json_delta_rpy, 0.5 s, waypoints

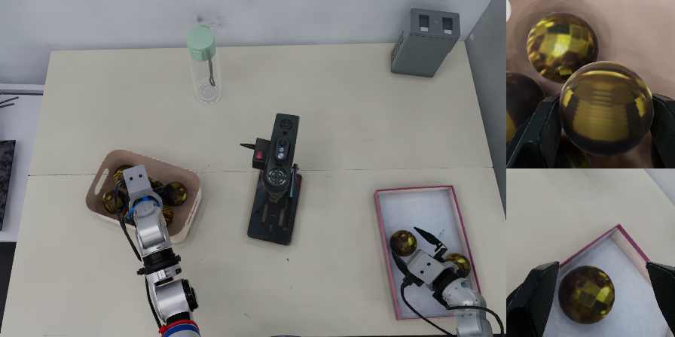R 305 -275 89, 77 46 -45, 64 -58 50, 68. L 431 317 44, 66 27 -70, 37 -93 -1, 57. Camera 55 58 1079, 39 0 -92, 3 -100 1

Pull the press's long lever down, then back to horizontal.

{"right": {"position": {"x": -4.5, "y": -6.9, "z": -5.4}, "rotation": {"roll": 0.0, "pitch": 1.5, "yaw": -1.0}, "grip": 0.85}, "left": {"position": {"x": 9.8, "y": 1.3, "z": -0.6}, "rotation": {"roll": 0.1, "pitch": -1.0, "yaw": -0.4}, "grip": 0.62}}
